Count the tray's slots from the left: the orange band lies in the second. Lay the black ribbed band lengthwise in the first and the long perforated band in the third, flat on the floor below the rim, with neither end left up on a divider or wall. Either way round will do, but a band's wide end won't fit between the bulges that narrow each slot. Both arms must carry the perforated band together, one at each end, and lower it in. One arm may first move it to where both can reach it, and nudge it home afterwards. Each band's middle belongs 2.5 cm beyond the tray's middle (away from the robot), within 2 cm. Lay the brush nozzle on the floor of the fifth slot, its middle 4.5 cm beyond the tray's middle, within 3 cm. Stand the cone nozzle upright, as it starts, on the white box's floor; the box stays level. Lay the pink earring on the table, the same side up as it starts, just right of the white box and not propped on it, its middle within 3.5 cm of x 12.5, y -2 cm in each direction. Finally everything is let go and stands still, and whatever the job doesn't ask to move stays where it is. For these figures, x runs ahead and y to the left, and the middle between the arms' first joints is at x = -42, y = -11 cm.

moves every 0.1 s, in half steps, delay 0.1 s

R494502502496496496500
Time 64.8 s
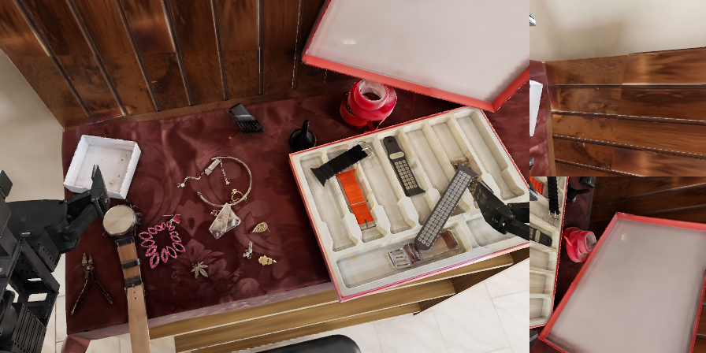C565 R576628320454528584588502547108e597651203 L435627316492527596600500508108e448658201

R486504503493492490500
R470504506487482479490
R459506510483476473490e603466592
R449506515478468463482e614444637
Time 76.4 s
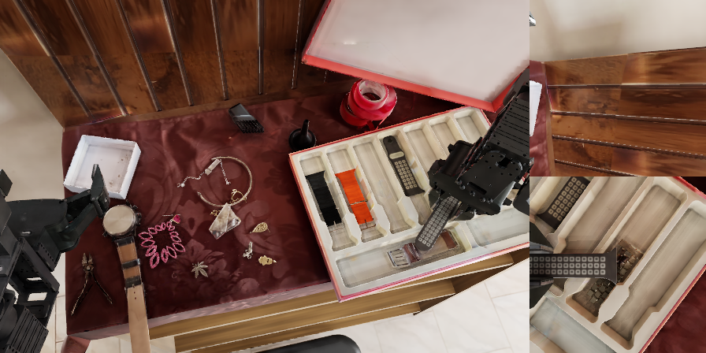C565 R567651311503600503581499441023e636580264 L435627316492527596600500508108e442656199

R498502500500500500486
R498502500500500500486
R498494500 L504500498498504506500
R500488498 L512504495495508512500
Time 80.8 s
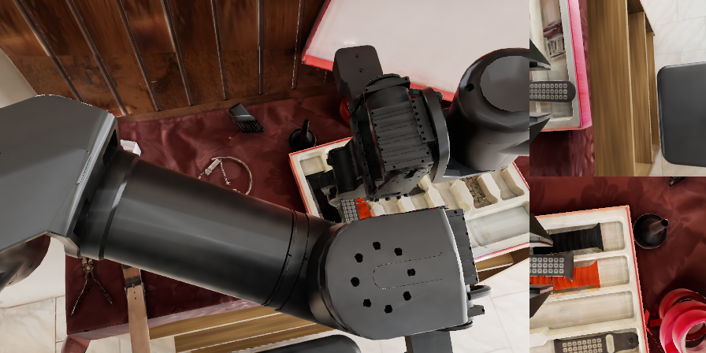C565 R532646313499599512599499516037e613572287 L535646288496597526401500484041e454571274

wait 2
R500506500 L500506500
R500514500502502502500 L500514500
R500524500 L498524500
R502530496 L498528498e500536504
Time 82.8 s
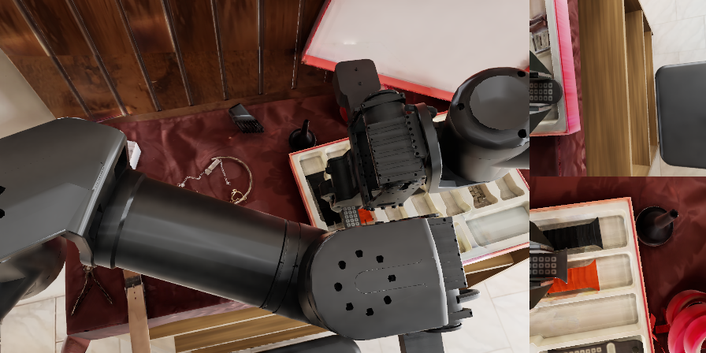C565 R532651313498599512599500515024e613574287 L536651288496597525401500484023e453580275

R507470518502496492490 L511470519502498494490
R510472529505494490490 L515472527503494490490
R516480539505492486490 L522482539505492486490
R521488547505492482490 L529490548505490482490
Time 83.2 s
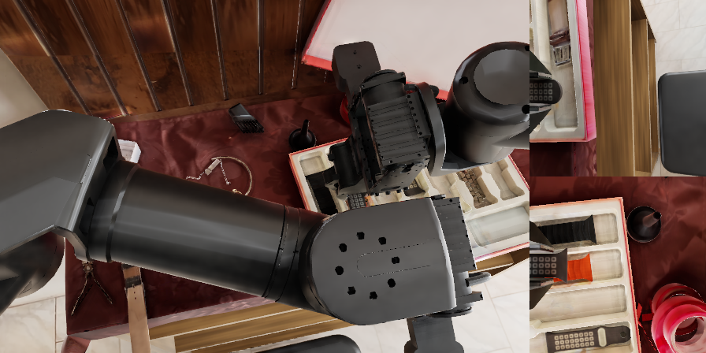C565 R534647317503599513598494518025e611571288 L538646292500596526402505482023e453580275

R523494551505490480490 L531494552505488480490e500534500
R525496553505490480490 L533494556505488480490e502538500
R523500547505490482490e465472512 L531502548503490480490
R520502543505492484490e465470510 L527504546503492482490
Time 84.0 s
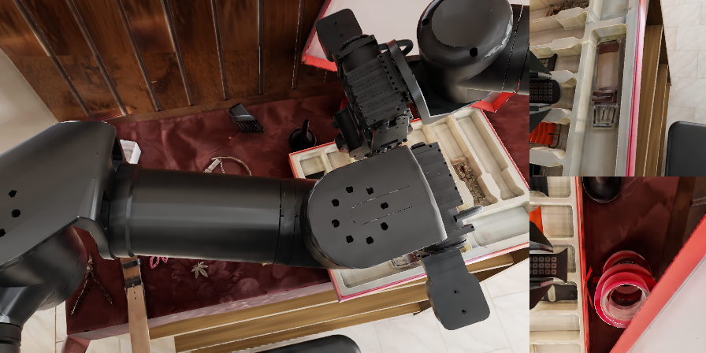C565 R541647332522596520592473528025e601566292 L548647309518593533408527472023e454588275

R500504502e490482499 L500504502
R502498502 Le500512500
Le500512500
hold
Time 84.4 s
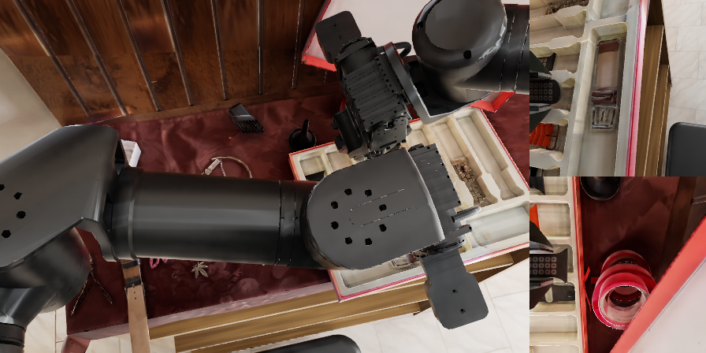C565 R541648333522595520592473528025e599564292 L548648309518593533408528471023e454589275

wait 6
R500500500 L500502500
R498504500 L500504500
R498508500 L500508500
R498512500 L498510500
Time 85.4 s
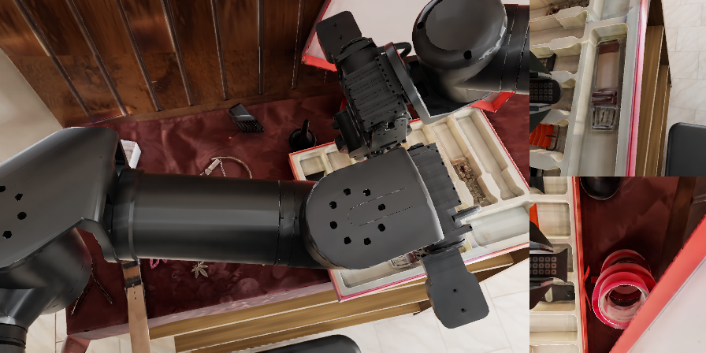C565 R542648333522595520592473528025e599564292 L549648309518593533408528471023e454590275

R498510500e488490501 L500510500
R498508498e488486501 L500508500
R500502500500500498514 L502504500500500500514
R500502498498500498511 L502502498500500500512e500512498
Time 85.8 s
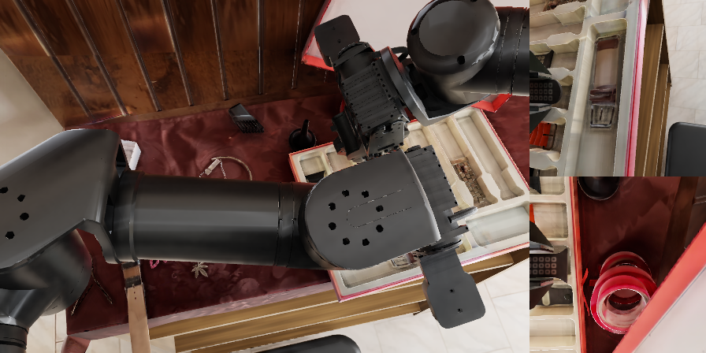C565 R541650333522595520592473528025e598563292 L548649309518593533408528471024e454591275

R500502498498500500508 L500502498500500500509e500512498
L502502496
hold
hold
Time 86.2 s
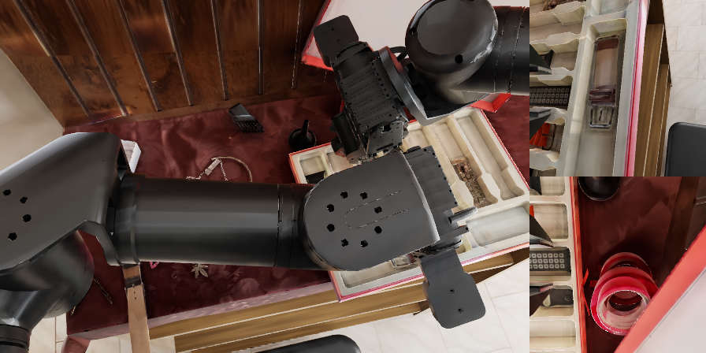C565 R541650333522595520592473528034e598562292 L548649309518593533408528471033e454592274

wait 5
R500494500 L498494498
R498488500 L496488498
R498478498502498502500 L484480497500504500500
R500470496502496504500 L474476495500506502500
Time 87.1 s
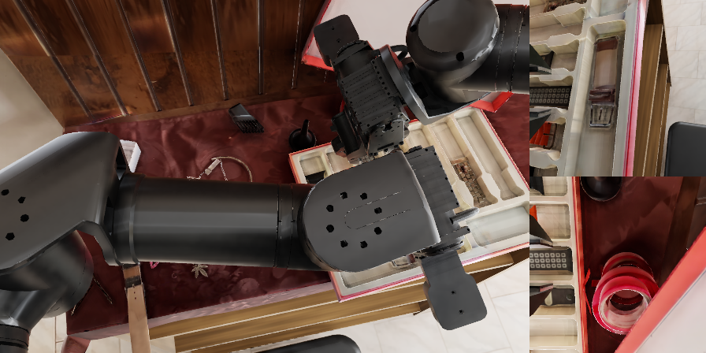C565 R541649332522596519592473529034e599562292 L548648309518593532408527472033e453591274

R509464488501492512500 L452474493502514504500
R513464483501488518500 L436476490502522506500
R523468477501484524500 L414482495503530510500
R530472472500480528500 L404488493503538512500
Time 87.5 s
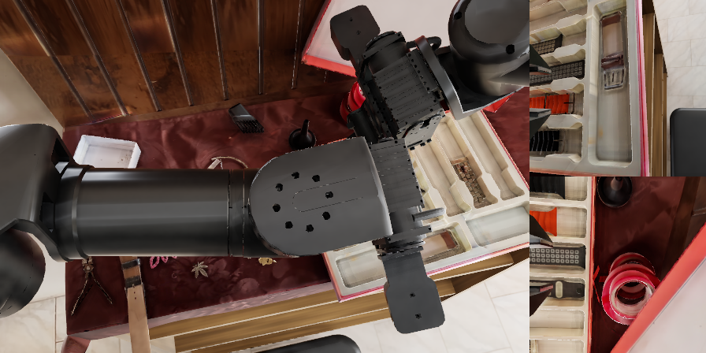C565 R543643329511597521592482535034e607561287 L537644307518594530404524484033e442588272

R532476474501482526500 L394494492503540514500e414480467
R525478477501486522500 L390498492503542514500e422482466
R517484485501490516500 L394500492501544516506
R511488491501494510500 L396500492501546518506
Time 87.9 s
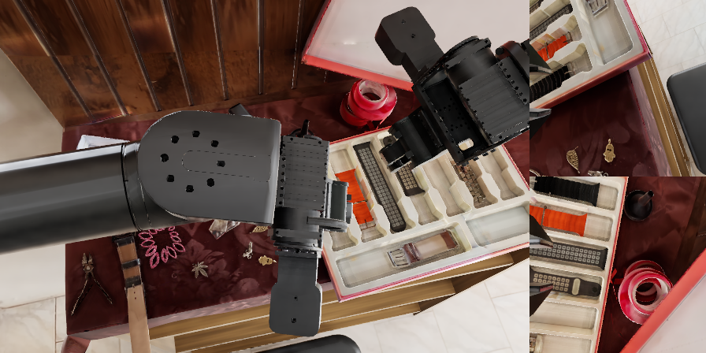C565 R549639324492598521589497546034e621564278 L516643304517595526402514516034e427583267

R504494496502496504500 L398502492499548522511
R500496500 L398504492497550524509
L400504492499552526513
L400506492499552526510
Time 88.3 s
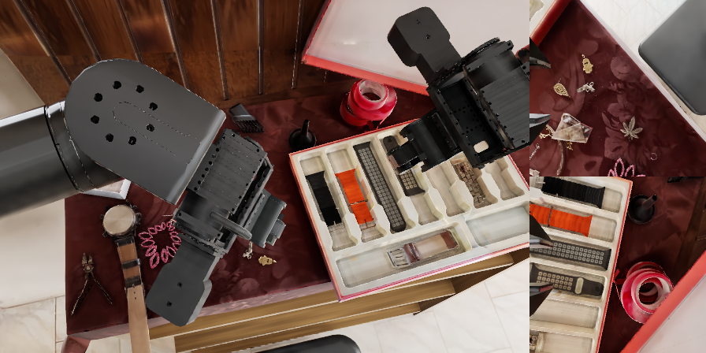C565 R550638324489597521588500548034e624565276 L495644301510598519415499552045e420577263

L404506489497552526514
L406504489497550526510
L422504490497544520511
L435504488497538516507
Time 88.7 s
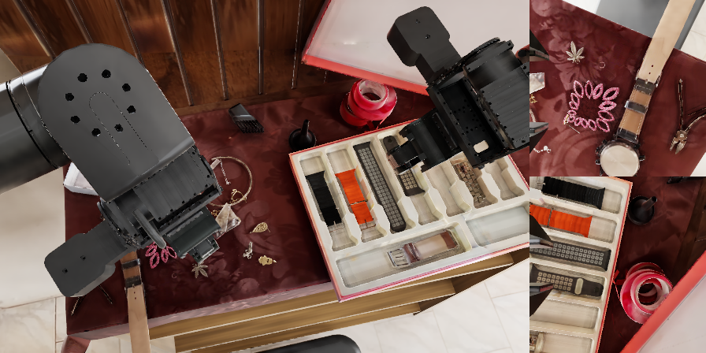C565 R550638323489597521587500549034e624565276 L475646299498599516442485580060e418575261

L457502490497526510507
L464494492499522510500
L480496495500510506500
L494498496
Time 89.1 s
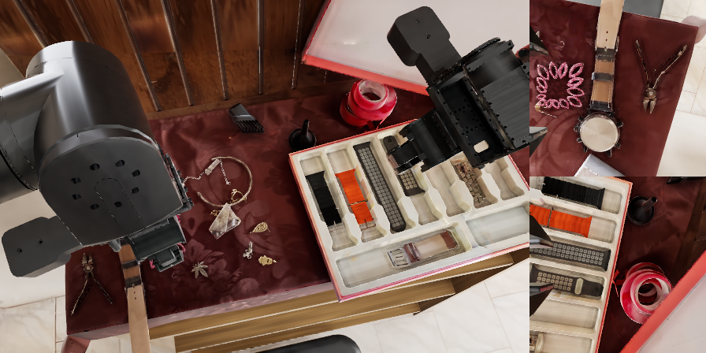C565 R550638323489597521587500549034e624565276 L466647298493599515458483589067e416571259

hold
hold
hold
L498510498
L496520498
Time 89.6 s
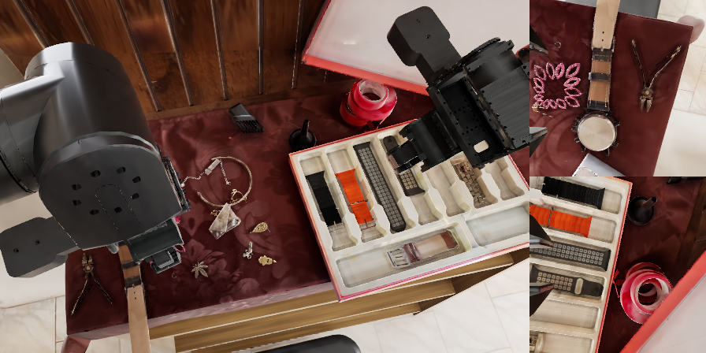C565 R550638323489597521587500549034e624565276 L466647298493599516459483590067e416571259

L494534496
L496542494e496492496
L498536494e500476496
L492520496
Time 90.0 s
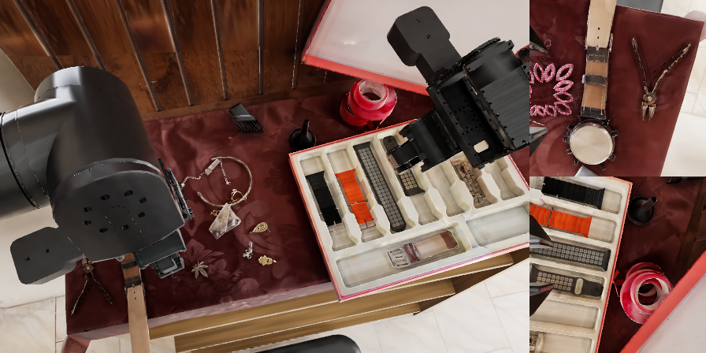C565 R550638323489597521587500549034e624565276 L466653297494599515458483589067e415572258

L496510498
L500506498
L502504498500500500470e506474498
L500502498500500500470e506474498
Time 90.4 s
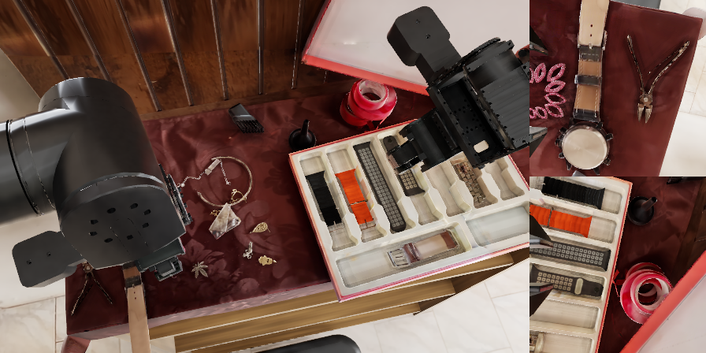C565 R550638323489597521587500549034e624565276 L465655297493599515459483589064e415570258

L494498500500500502479
L498500500500500500485
L500500500500500500485
L500500500500500500485
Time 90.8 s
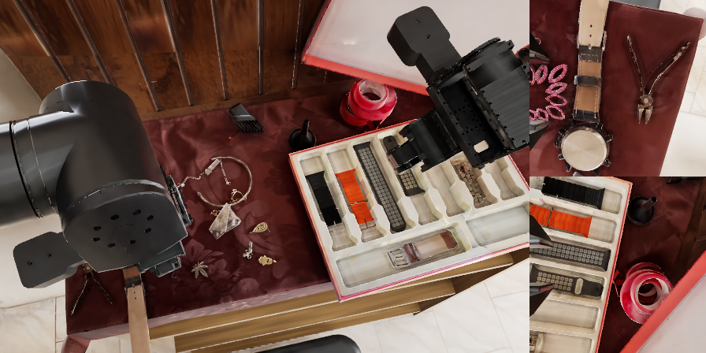C565 R550638323489597521587500549034e624565276 L465655297493599516459483589054e416567258

hold
hold
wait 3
L500492500
L500486500
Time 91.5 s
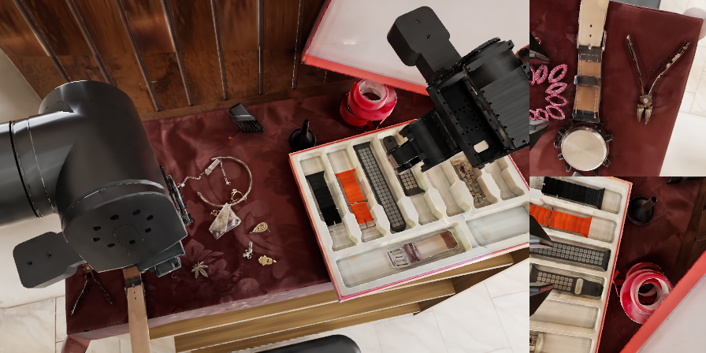C565 R550638323489597521587500549034e624565276 L465655297493599515459483589054e416566258

L502470502
L502460506e513444489
L502458528e520438493
L493462546
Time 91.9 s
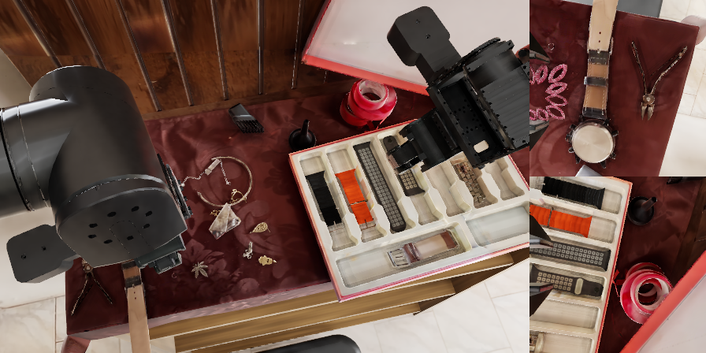C565 R550638323489597521587500549034e624565276 L466650298494599515459484590054e418561257

L498476568502496500490
L501486584
L503496592500494500490e555482525
L503500592500494500490e563480528
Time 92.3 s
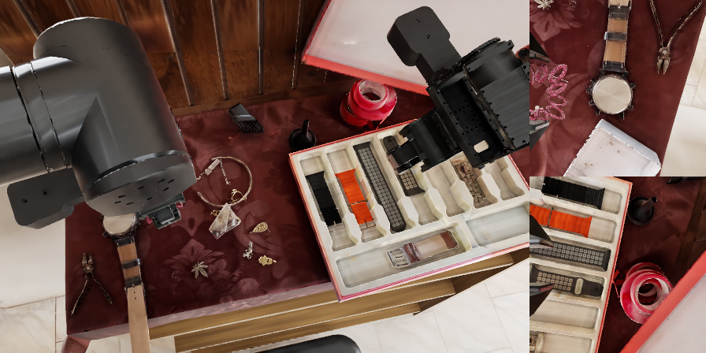C565 R550638323489597521587500549034e624565276 L466645312493599515458484589054e424557260

L495498596502494502490
L497502592500494502490
L498516574
L497526556
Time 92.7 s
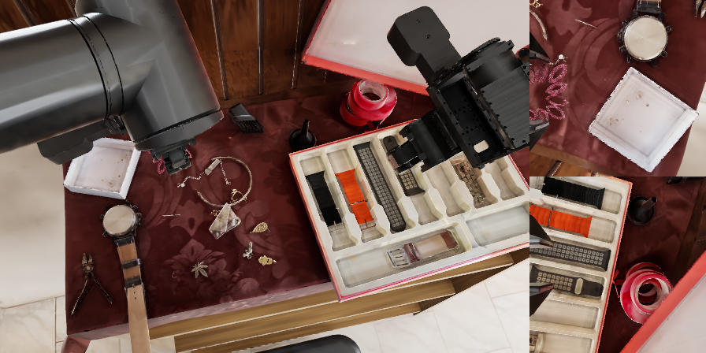C565 R550638323489597521587500549034e624565276 L467645331493599515456483588054e436556265

L496536532
L497540516
L498536506e493536510
L498530502e490534507
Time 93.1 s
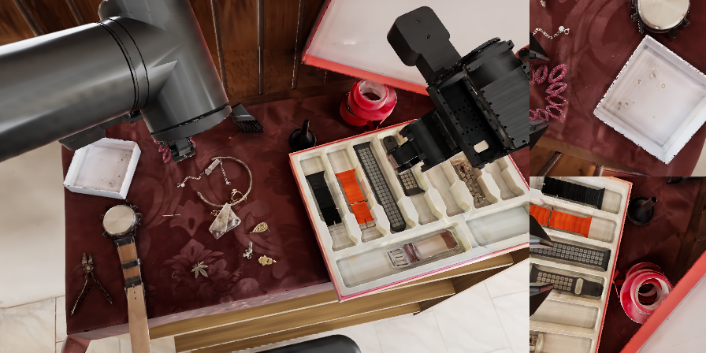C565 R550638323489597521587500549034e624565276 L466652337492598515456483588054e440561269

L504522496
L500512500
L498504502502498498514
L498500502502498500507
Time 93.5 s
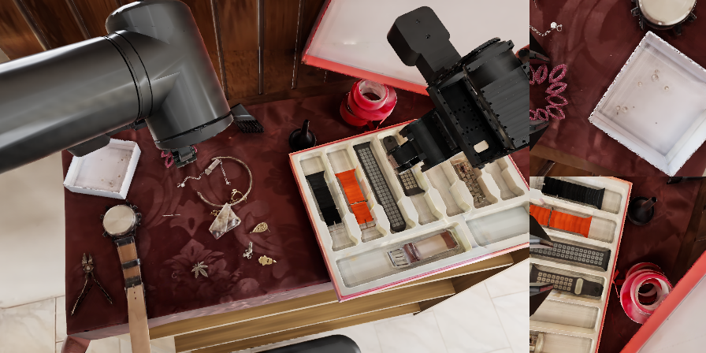C565 R550638323489597521587500549034e624565276 L467655337492599515455483588055e439565270

hold
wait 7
L500494500
L500486498
L504470498500498498500
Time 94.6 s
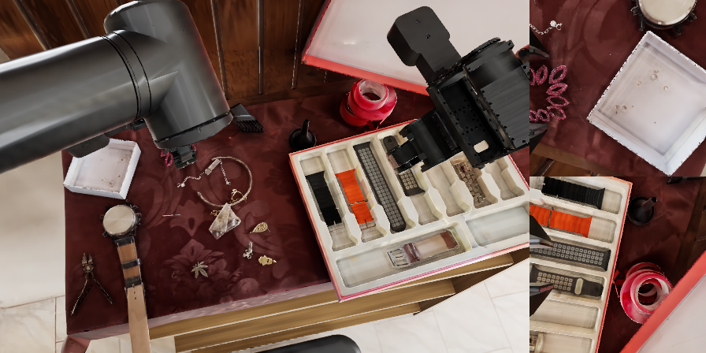C565 R550638323489597521587500549034e624565276 L466655337492598515455483587061e439565270

L510460497500496496500
L528454496506488492500
L546452495509482486500
L574458494513474479493
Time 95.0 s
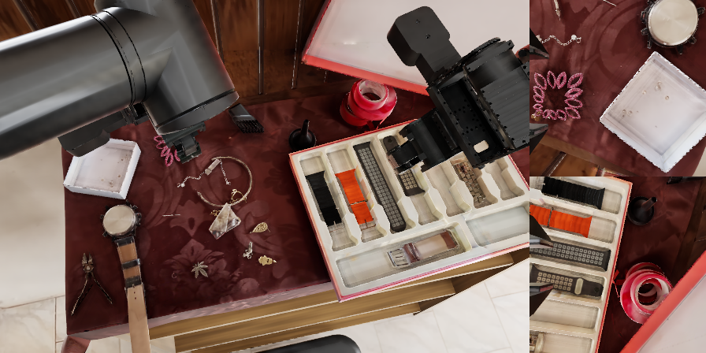C565 R550638323489597521587500549034e624565276 L470647336494598517448483584061e439563269

L588466495515464475493
L603472494516460469491
L604474496518456469494
L606480498518454469491e482516497
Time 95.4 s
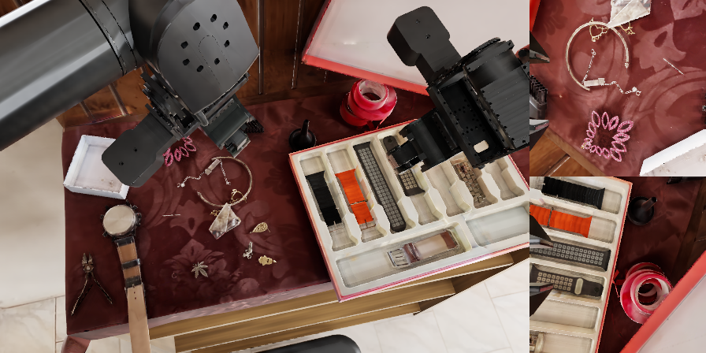C565 R550638323489597521587500549034e624565276 L488640334506596528426485566053e438568270

L606486498518454469493e484520497
L584500499515462477492
L572506500511470479495
L554506501507482484495
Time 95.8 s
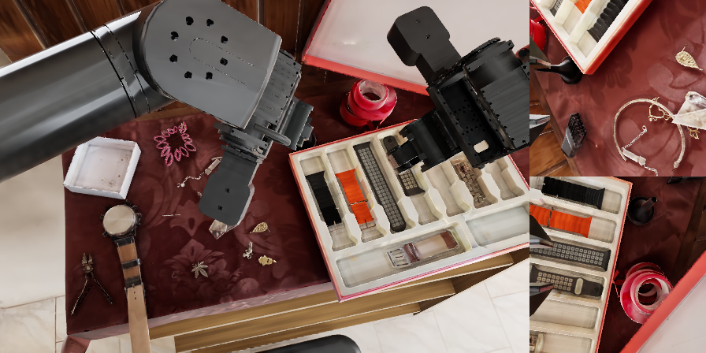C565 R550638323489597521587500549034e624565276 L508638336513589544407496537044e436573270

L538508500505490490500
L518504499502494496500
L508502496
hold
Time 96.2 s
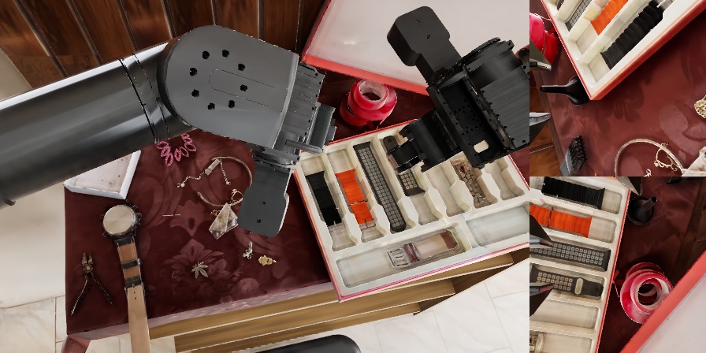C565 R550638323489597521587500549034e624565276 L514639336515587547405500530041e436576271

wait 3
L502506502
L504512506
L505526514500500500491
L507536518500500500491
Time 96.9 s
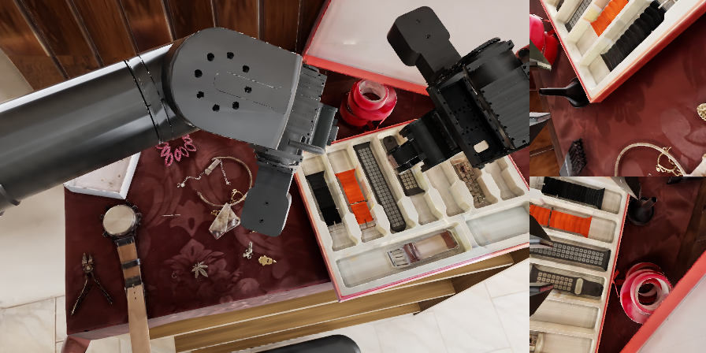C565 R550638323489597521587500549034e624565276 L515640337515587548405500530040e437577271

L505538518500500500488
L503534516500500500492
L501524512500500500493
L500516508
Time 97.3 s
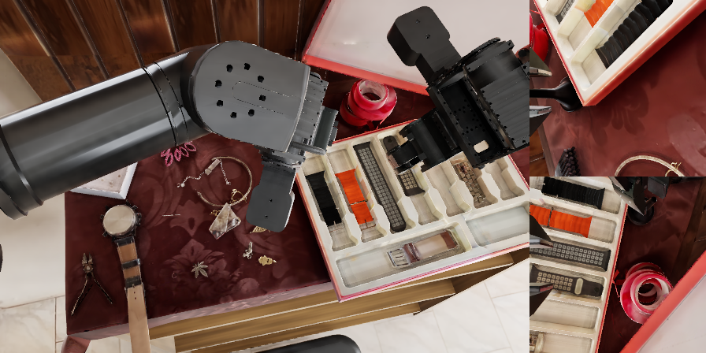C565 R550638323489597521587500549034e624565276 L516646340516586548405501531028e440580272

L500508504500500500473
L498506502500500500474
L498504502500500500485
L498502500500500502492
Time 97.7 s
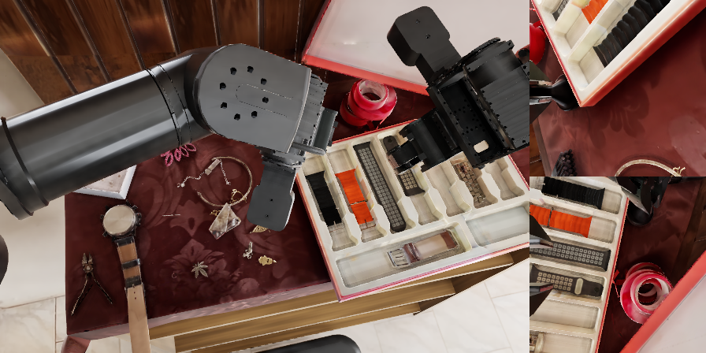C565 R550638323489597521587500549034e624565276 L517647341516586548405501531009e441581272

L498502500500500502492
L498502500500500500492
hold
hold
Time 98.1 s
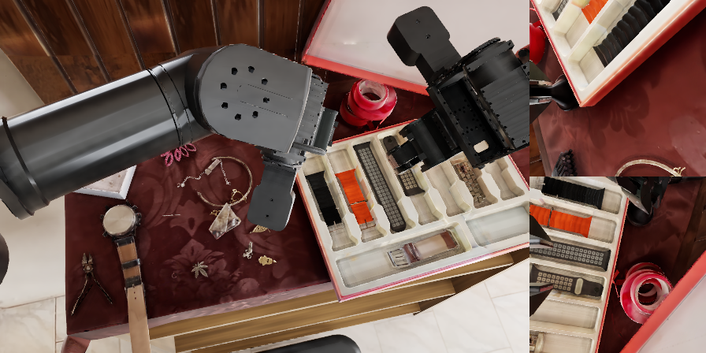C565 R550638323489597521587500549034e624565276 L517647341516586548405501531009e441580272

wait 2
L500494500
L500484500
L494466500
L492448502
L470444500
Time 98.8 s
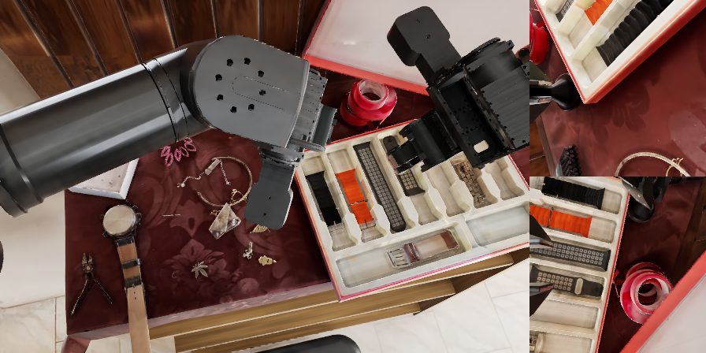C565 R550638323489597521587500549034e624565276 L515644340515587547405500531009e439579272

L450450495
L414466491
L397478484
L381488483
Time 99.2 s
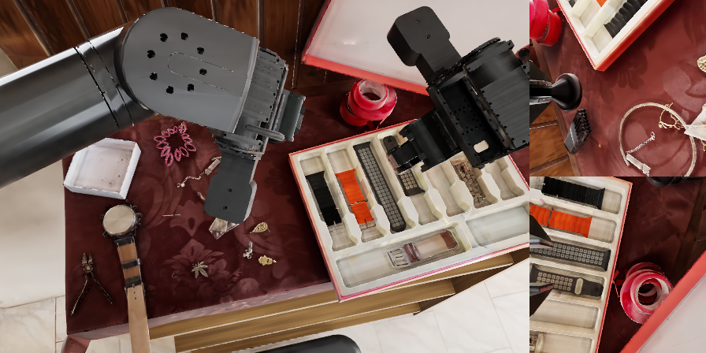C565 R550638323489597521587500549034e624565276 L502637339515587547405500531009e429575267

L379490481
L375492483e419510441
L375492483e427512440
L377494481
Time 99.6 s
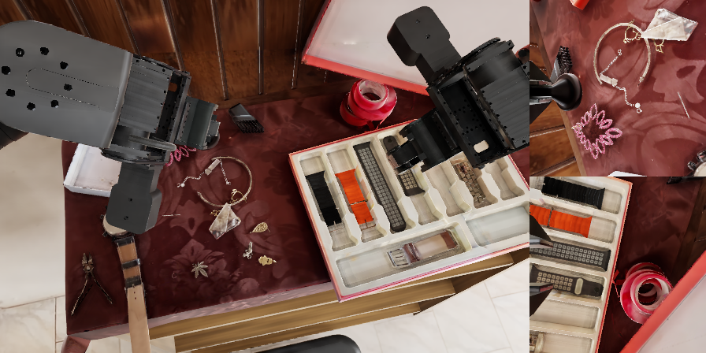C565 R550638323489597521587500549034e624565276 L476636335515587548405500531009e412575256

L377494481
L381494483
L387494486
L412498489
